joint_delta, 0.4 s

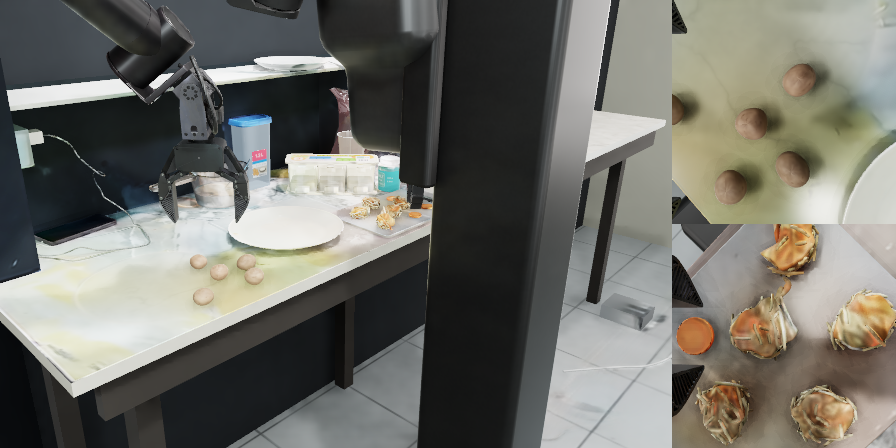R joints 69 -109 -16 -135 -88 36 -31, 146 -305 43, 0 0 -100, 70 -71 0, 41. L joints 57 121 23 -140 114 39 38, 196 248 118, 0 0 -100, -71 -71 0, 103. Camera -658 817 517, 64 -68 -36, -73 -69 1

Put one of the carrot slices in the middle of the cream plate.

R576462471538507454498499
